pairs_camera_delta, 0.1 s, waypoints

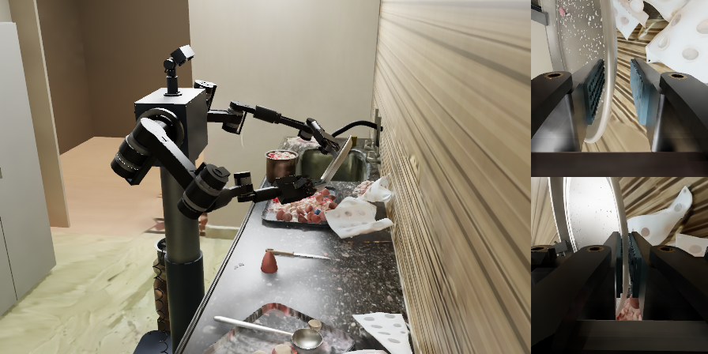R 217 24 1891, 83 -15 53, 42 80 -43, 5. L 322 -89 2117, 26 53 -80, 82 32 48, 22. Camera 857, 0 -94 -34

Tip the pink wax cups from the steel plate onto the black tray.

R: position x=-1 y=+1 z=-7 rotation rx=+1.0 ry=-2.2 rz=+3.0 grip=-5 | L: position x=-6 y=-13 z=+15 rotation rx=+0.4 ry=-0.4 rz=+0.3 grip=+1
